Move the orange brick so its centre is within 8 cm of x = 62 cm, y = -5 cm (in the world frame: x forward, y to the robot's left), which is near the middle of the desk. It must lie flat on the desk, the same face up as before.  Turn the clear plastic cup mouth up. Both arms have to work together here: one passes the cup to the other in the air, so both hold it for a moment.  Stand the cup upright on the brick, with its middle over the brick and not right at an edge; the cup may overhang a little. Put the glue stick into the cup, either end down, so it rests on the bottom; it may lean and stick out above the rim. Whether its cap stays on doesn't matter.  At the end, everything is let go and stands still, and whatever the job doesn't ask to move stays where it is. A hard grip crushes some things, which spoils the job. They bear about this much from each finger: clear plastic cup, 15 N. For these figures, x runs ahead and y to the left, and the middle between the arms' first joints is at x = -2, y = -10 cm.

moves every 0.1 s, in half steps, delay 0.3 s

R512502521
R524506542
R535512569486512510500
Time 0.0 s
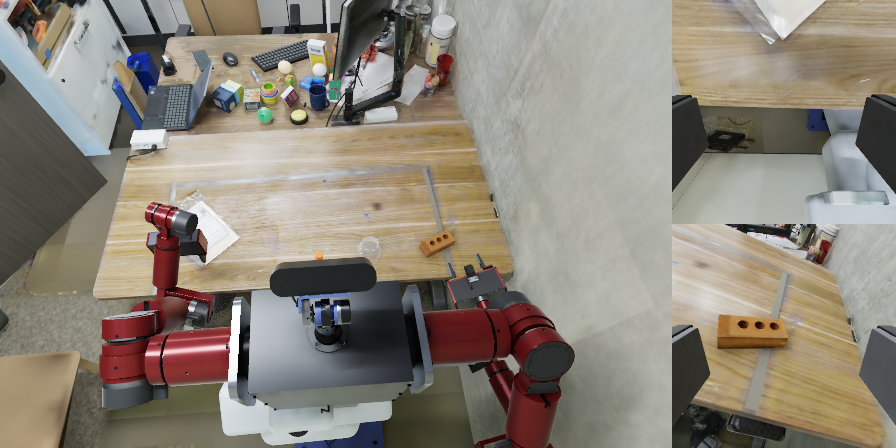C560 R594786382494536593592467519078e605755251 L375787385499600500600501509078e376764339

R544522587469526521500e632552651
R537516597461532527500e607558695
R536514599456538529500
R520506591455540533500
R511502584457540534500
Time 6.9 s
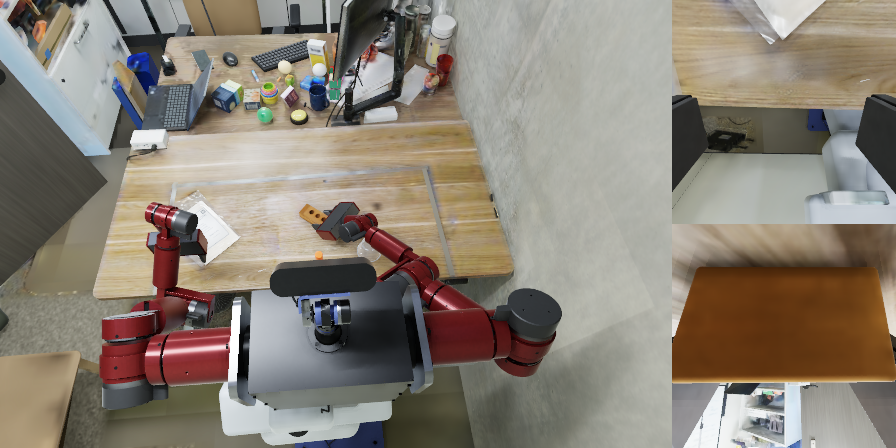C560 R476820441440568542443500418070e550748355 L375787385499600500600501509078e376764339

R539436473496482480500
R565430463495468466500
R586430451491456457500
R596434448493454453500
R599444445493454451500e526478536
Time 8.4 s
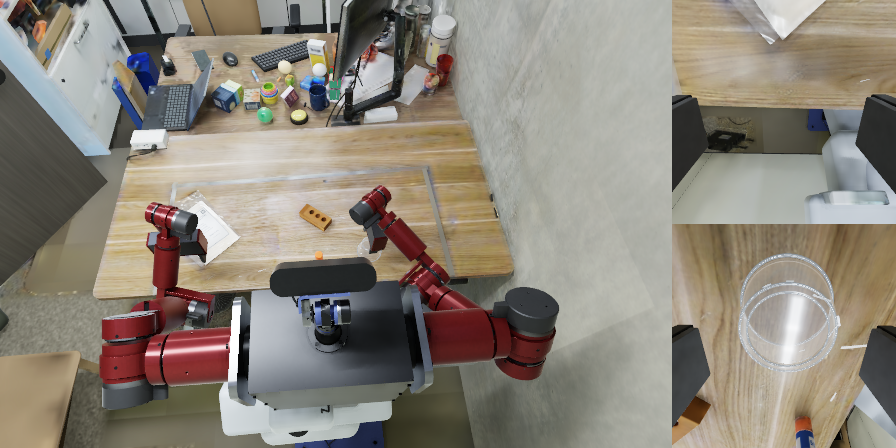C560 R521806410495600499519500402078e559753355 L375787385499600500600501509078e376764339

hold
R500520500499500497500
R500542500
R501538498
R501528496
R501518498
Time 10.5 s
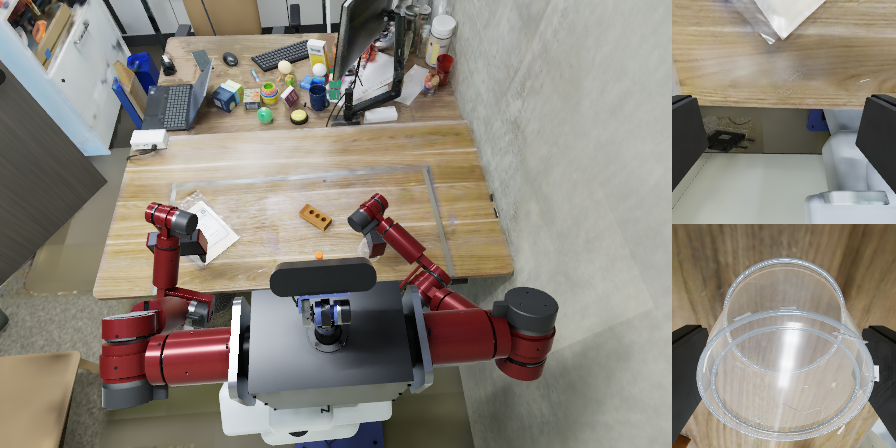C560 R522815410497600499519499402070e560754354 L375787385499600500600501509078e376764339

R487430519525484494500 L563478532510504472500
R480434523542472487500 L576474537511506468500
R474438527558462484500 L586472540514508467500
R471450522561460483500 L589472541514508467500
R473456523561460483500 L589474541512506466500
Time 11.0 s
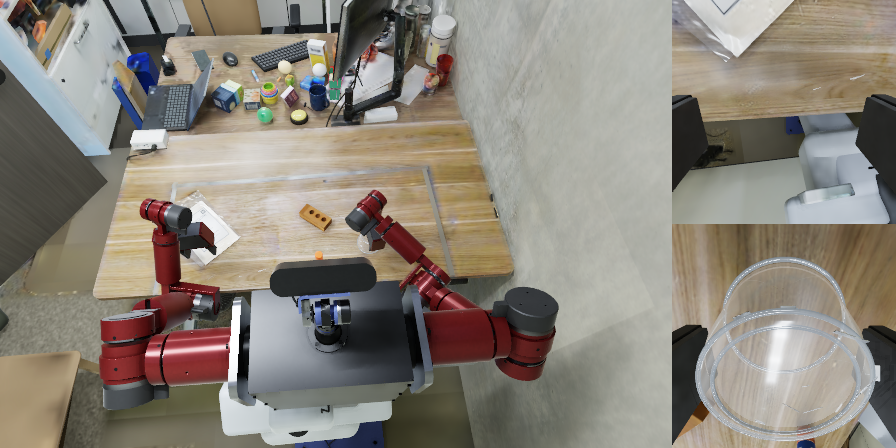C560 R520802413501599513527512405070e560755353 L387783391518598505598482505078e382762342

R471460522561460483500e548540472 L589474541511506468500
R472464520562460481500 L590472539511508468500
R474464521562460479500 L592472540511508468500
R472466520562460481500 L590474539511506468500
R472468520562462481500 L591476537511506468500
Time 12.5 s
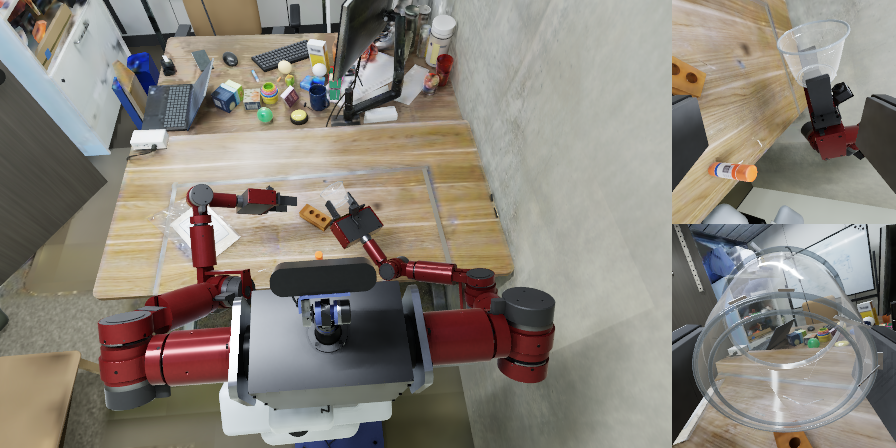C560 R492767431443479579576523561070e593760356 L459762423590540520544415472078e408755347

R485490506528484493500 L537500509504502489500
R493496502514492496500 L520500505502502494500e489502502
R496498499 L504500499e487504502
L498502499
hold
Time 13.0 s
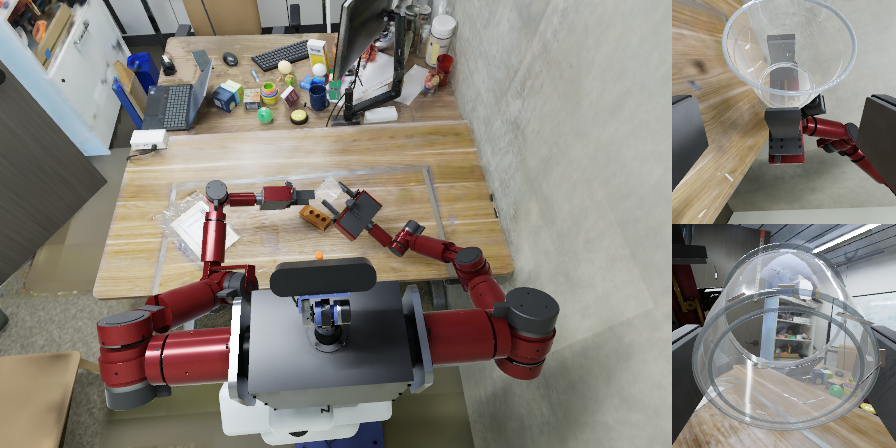C560 R488763434425461554562490578070e586751365 L473760427596523518528411465078e410752348

hold
L520502505501498503500
L540504507504496506500
L555508506505498504500
L563512509
L547510505
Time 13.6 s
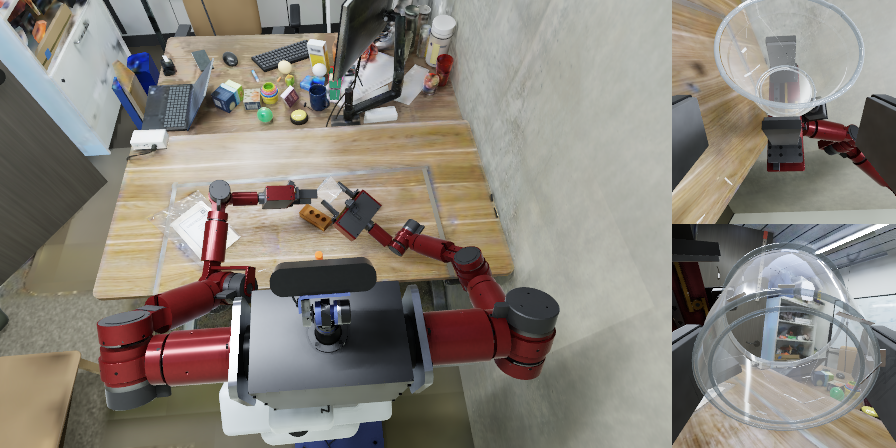C560 R487763434425461553561489578070e586751365 L476761428595524519530411465078e410752348

L528504503e492500506
L518502504e484506505
L508506501
L504502499499498502490
L502500501500498500490
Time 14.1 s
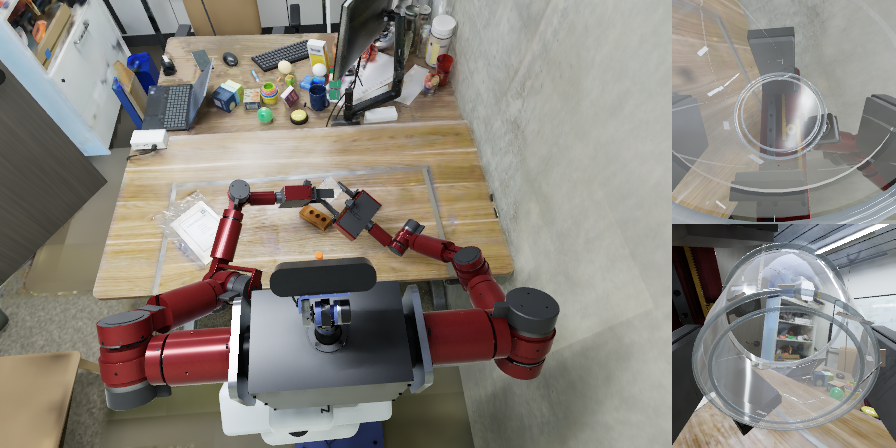C560 R487763434425461553561489578070e586751365 L487763430595524520531412463078e413750349

Le489504502
Le488502504
hold
hold
hold
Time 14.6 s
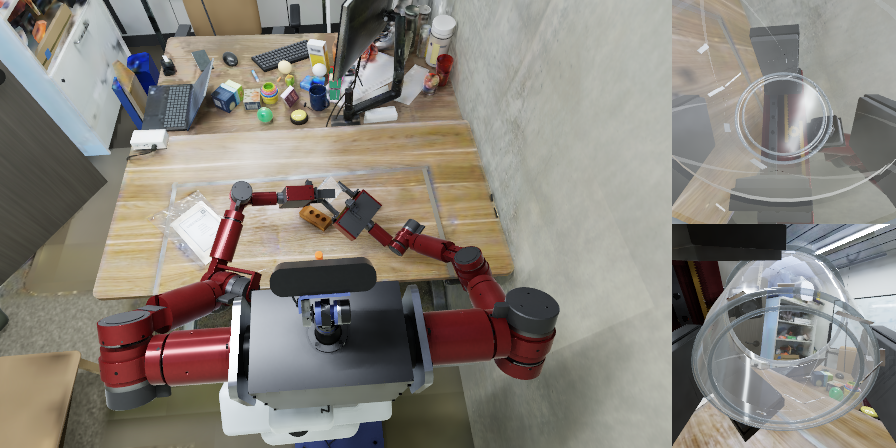C560 R488763434425461553561489578070e586751365 L488763431595525521531412464071e412751349

hold
R500502500500500500514
R500502500500500500509
R509506492
R520510486
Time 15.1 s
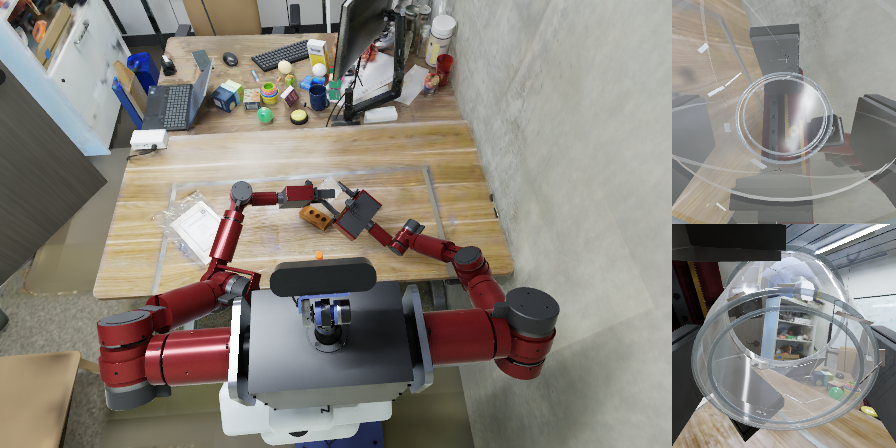C560 R488763434425461553561489578072e586751365 L488763430595525521531412464071e411751349

R540518476 L489502509e477496511
R554522466 L478502516501502503500e468490521
R549510468 L461524527514504520500
R537494472 L454540535526506534500
R522494486e536506489 L454564537537508546500
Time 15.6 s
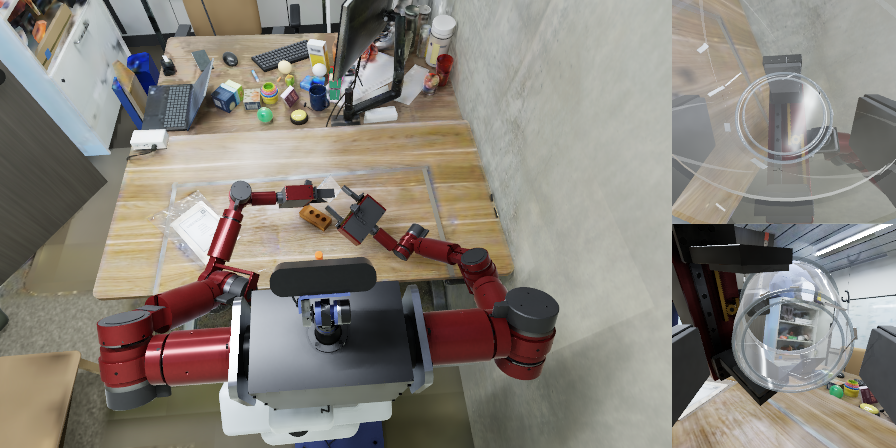C560 R493765429425461553561489578078e591752364 L487763431595525520531412464071e409750350

R509500499e514510490 L454582535543510555500
L461594527544510557500
L466600520546512558500
L476604509541512554500
L482602504538510551500
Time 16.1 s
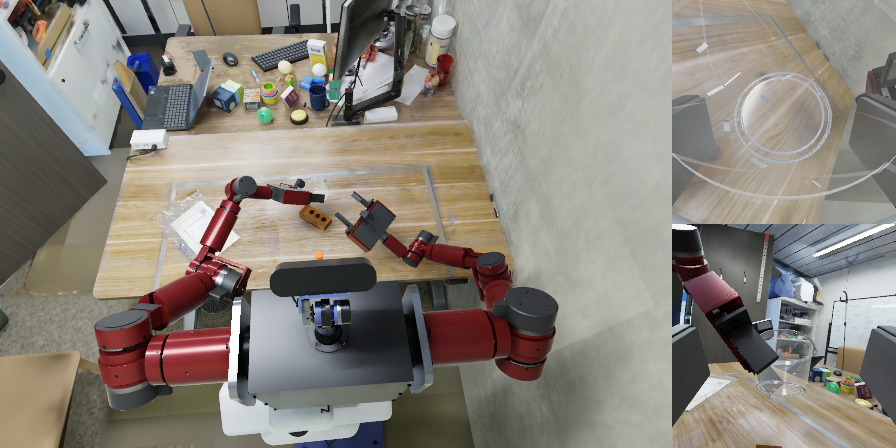C560 R499765425425461553561489578078e601753362 L476780440581553527556445438071e403747355

L490584499526508536500
L498566495518506523500
L499548497511502512500
L502540494
L501520498
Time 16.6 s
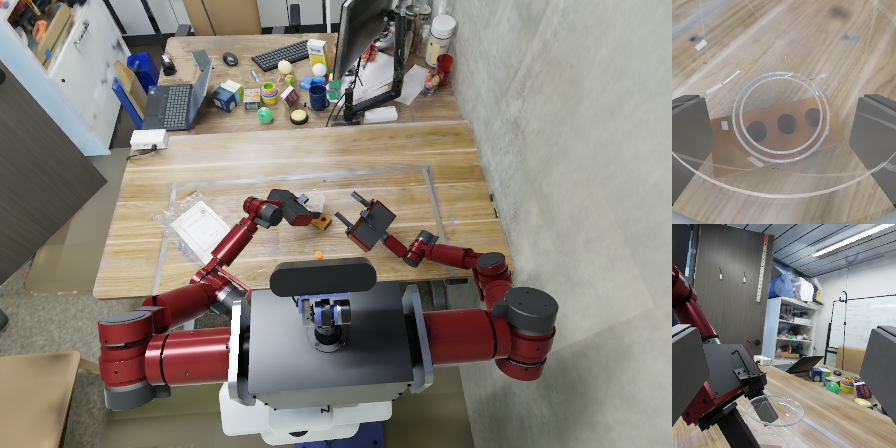C560 R499765425425461553561489578078e601753362 L470804443556571542563496423071e404753351

L500504500
L500500500
hold
L500506500
L499512502498500499500
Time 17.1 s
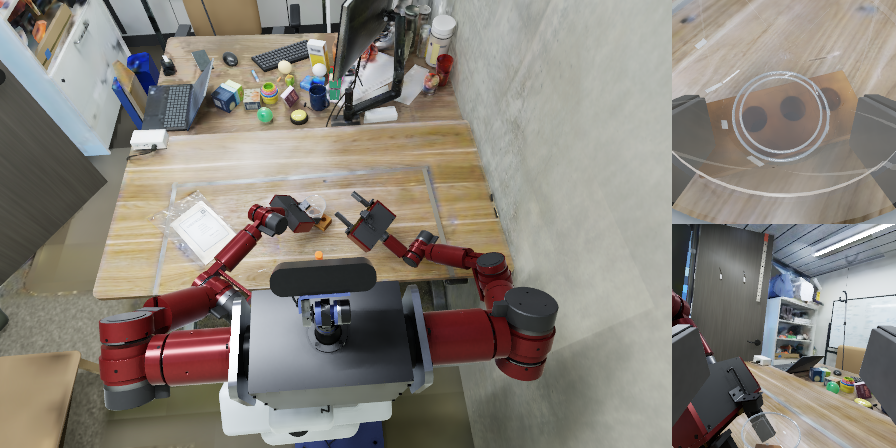C560 R499765425425461553561489578078e601753362 L470811442554572544563500422071e404755349

L497514501
L499510502
L500506500500500500508
L500500500500500500508
L488492492
L477484481
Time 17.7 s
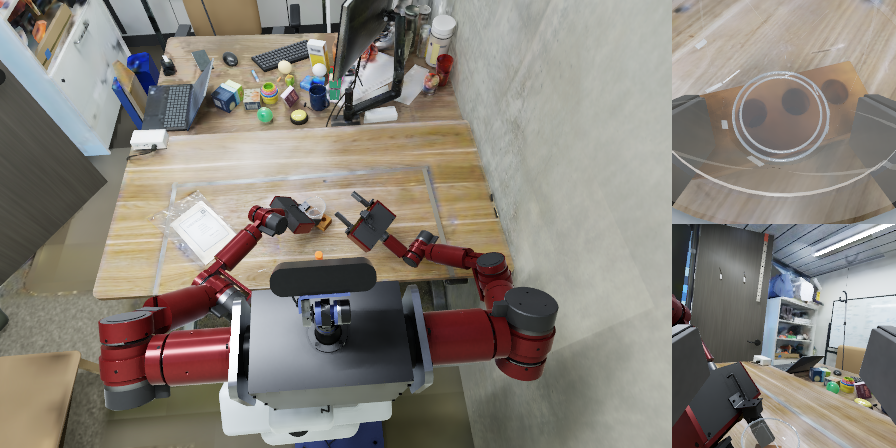C560 R499765425425461553561489578078e601753362 L470813443554572543563499422072e404755350

L462468470
L452450460
L467446430499524502500
L485446402501550504500
L501452392502564507500
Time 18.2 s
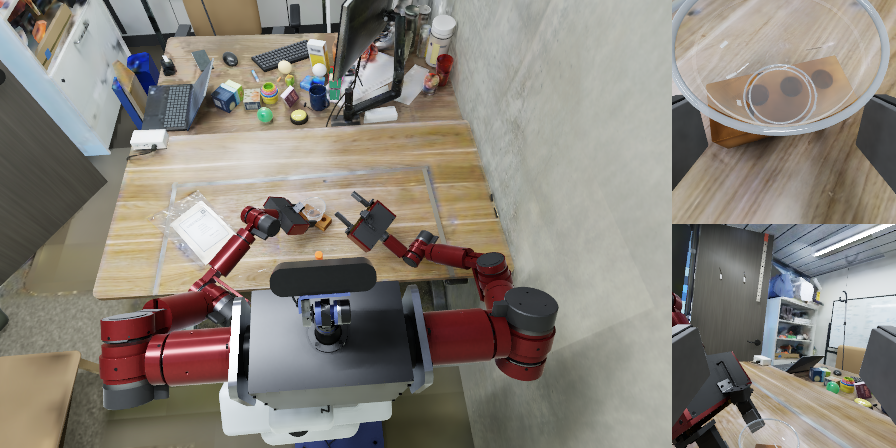C560 R499765425425461553561489578078e601753362 L464807438554572543563499422078e399760346

L514460386500570506500
L519468396501564504486
L521476408502558505486
L523490432501540504485
L523498457501524503489
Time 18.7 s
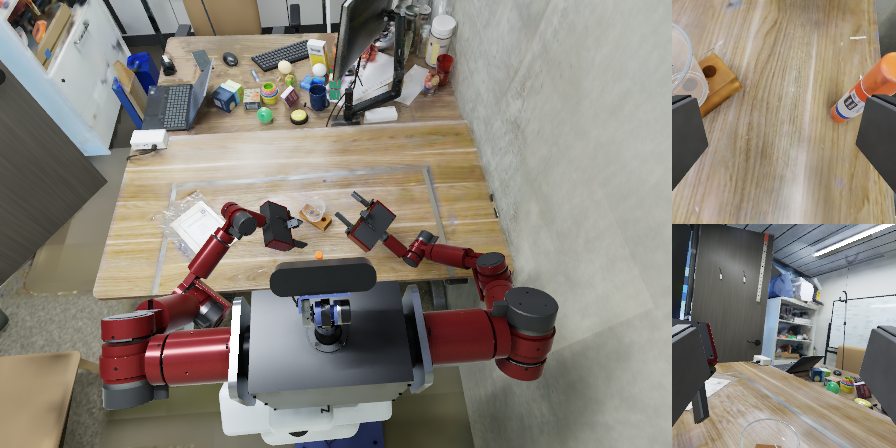C560 R499765425425461553561489578078e601753362 L464795410565575511516500401074e388761345

L514502477500512500500
L504500495
hold
hold
hold
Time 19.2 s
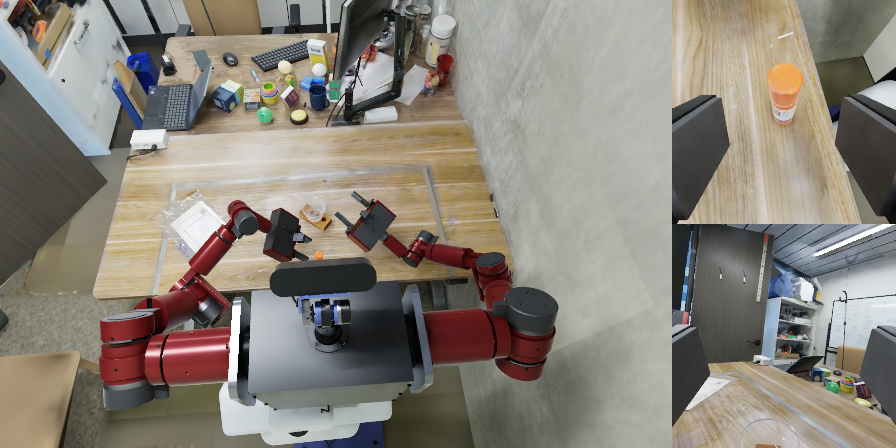C560 R499765425425461553561489578078e601753362 L468793396564577493488501401055e388759348

L509512499
L518522498
L527534495500500500492
L532540492500500500492
L532540492498500499494
L532538494
L523528495500500500494
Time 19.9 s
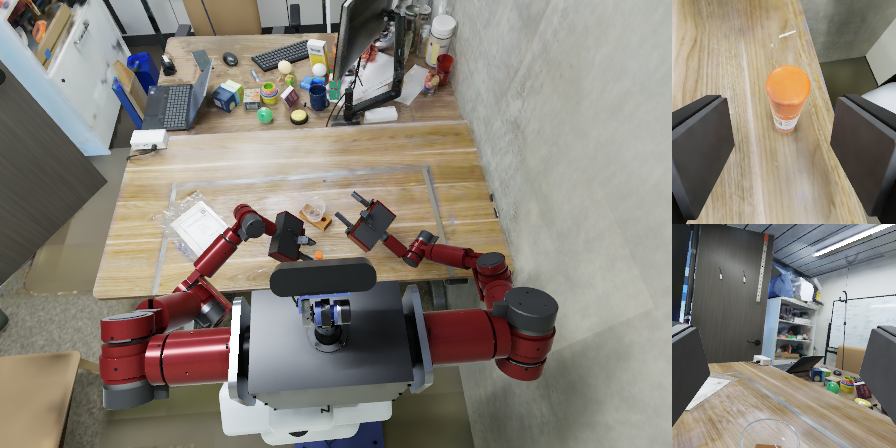C560 R499765425425461553561489578078e601753362 L473798396564576494489501401050e390760347

L516518495500500500495
L510510497500500500460
L503504499500500500460
L500502500500500500475
L500502500500500500475
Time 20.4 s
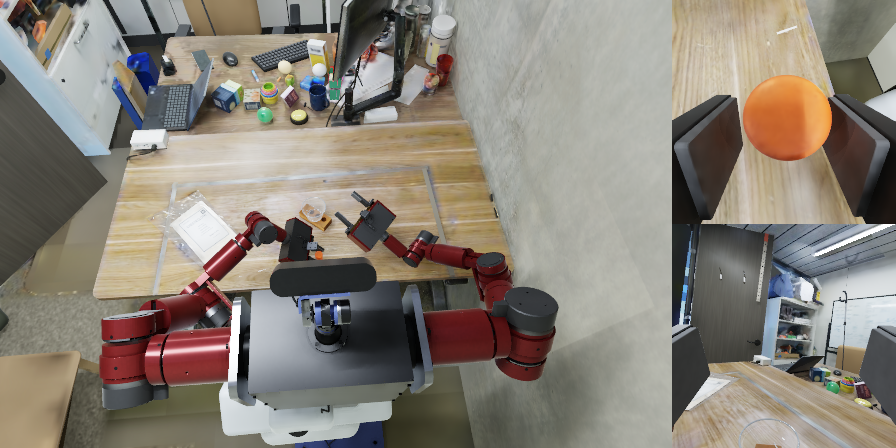C560 R499765425425461553561489578078e601753362 L479806395564576494489501401034e395762345

L500502500500500500475
hold
L498484499
L498468499
L500444513500494500490
L499426523500490500490
L493416551500480500490
L491412575500470500490
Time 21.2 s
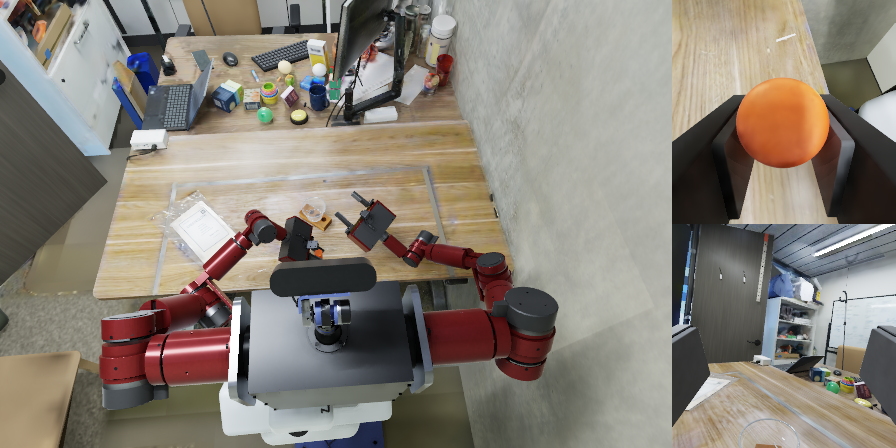C560 R499765425425461553561489578078e601753362 L479801395564576494490501401026e395760346

L488424595500464500490
L486440609500460500490
L488456616500458500490
L489466619502456501490
L488478608500458500490
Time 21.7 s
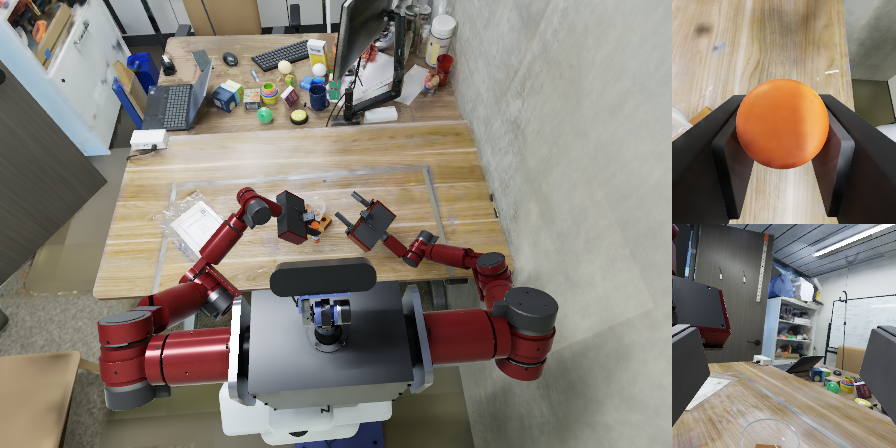C560 R499765425425461553561489578078e601753362 L476781413564577510515500401026e397751354

L491490594500460500490
L494508566500466500490e528480503
L497520539500474500490
L501516515498486499490
L501506503
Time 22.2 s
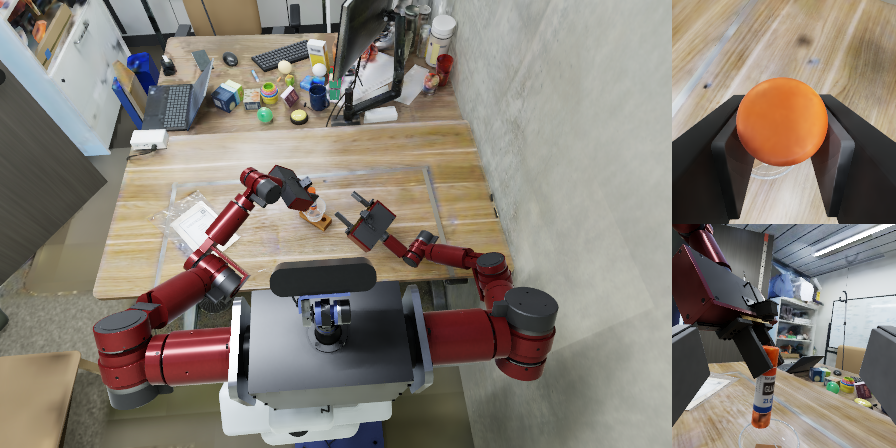C560 R499765425425461553561489578078e601753362 L473776442555577534552500415026e403739360

hold
hold
hold
hold
L500516500
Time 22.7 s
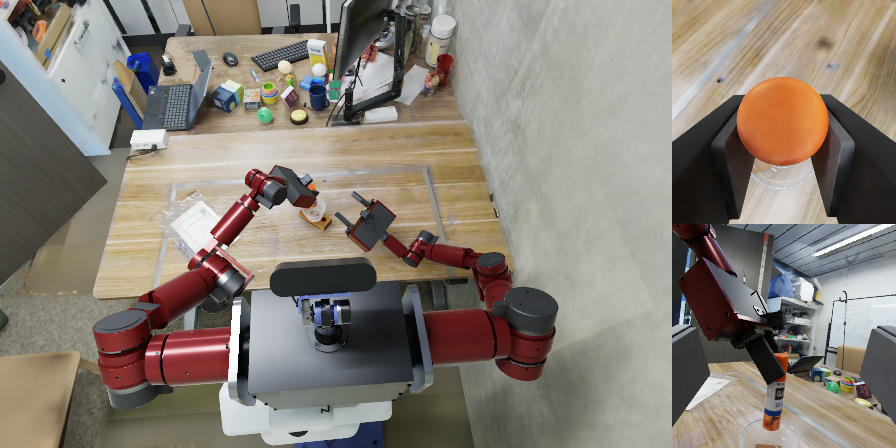C560 R499765425425461553561489578078e601753362 L473779445552577538560500420026e406739359

L499534502
L498554499
L498566499
L499562497
L499552497
L501536498
L501524498
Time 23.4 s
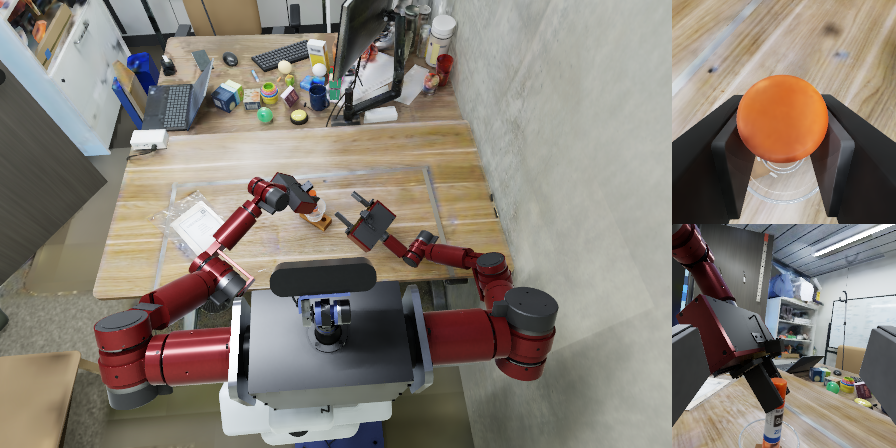C560 R499765425425461553561489578078e601753362 L473790446552576538560500420026e406742358

L501510498500500500522
L499502497500500500522
L495494496500500500515
L489490494
L482478490
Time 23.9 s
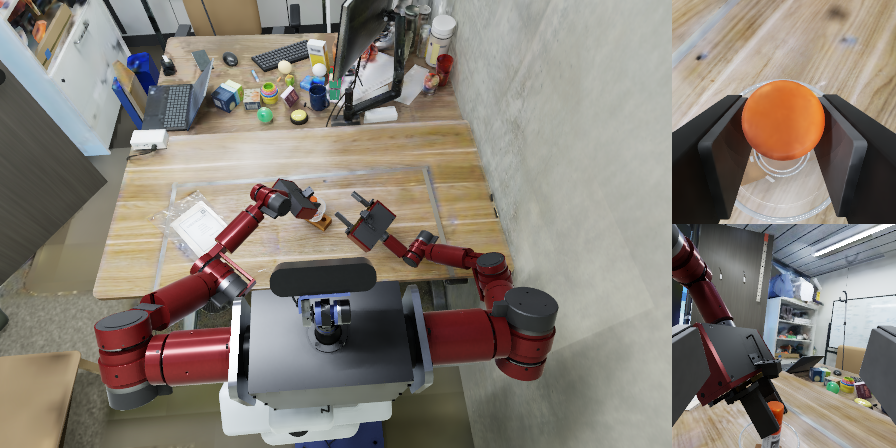C560 R499765425425461553561489578078e601753362 L473797445552577538560500420039e406743357

L478470484
L469460479
L464452475
L464452477
L465454478
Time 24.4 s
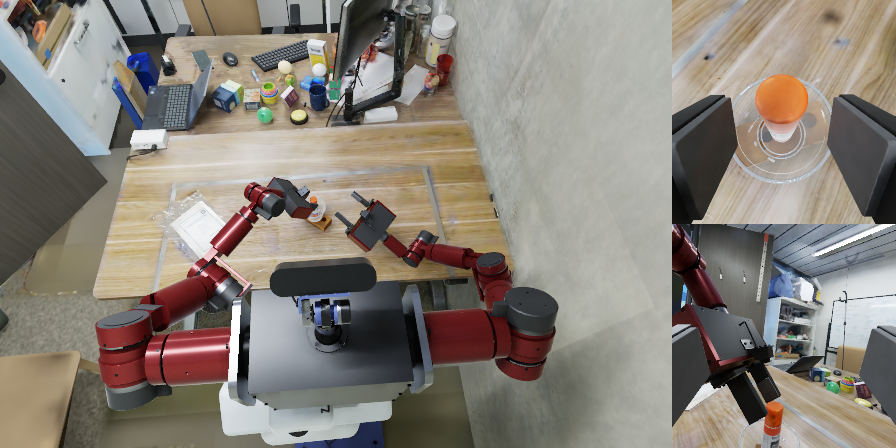C560 R499765425425461553561489578078e601753362 L469790442552577538559500420047e403747356

L472462482
L479470487
L489486494
L496498499
hold
